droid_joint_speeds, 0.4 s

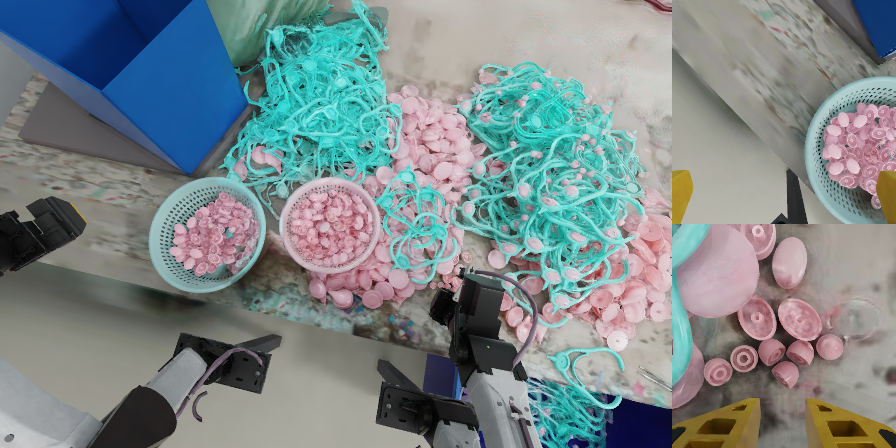R joints 2 67 27 -26 5 14, 240 -235 33, 41 -7 -91, -22 -97 -3, 21. L joints 58 76 98 -85 6 10, 160 450 310, 33 32 -89, 72 -69 1, 94. Camera 151 3 752, 27 6 -96, 22 -98 0

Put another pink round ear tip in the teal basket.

[0.00, 0.00, 0.00, 0.00, 0.00, 0.00, 0.78, 0.00, 0.00, 0.00, 0.00, 0.00, 0.00, 0.00]
